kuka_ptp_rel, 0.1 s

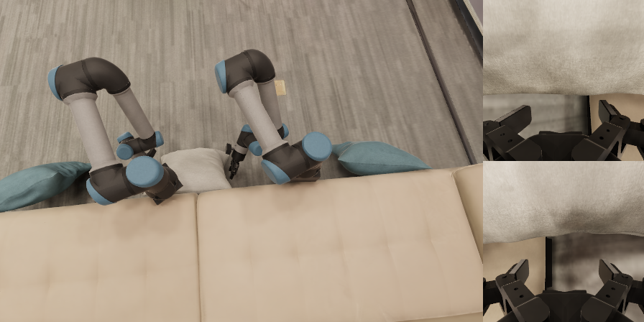R joints -240 -10 133 -179 -50 -68, 77 16 125, -62 46 -64, 70 -6 -72, 85. L joints -109 -17 131 -155 -101 101, 113 436 124, -68 -35 -65, -70 4 71, 85. Camera -294 10 1534, 30 -5 -95, -15 -99 0

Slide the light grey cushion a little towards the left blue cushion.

R: PTP_REL {A1 -0.08, A2 0.06, A3 0.05, A4 -0.05, A5 -0.05, A6 -0.10}
L: PTP_REL {A1 -0.09, A2 0.13, A3 0.15, A4 -0.29, A5 -0.07, A6 -0.06}
L: GRIP(84.9)
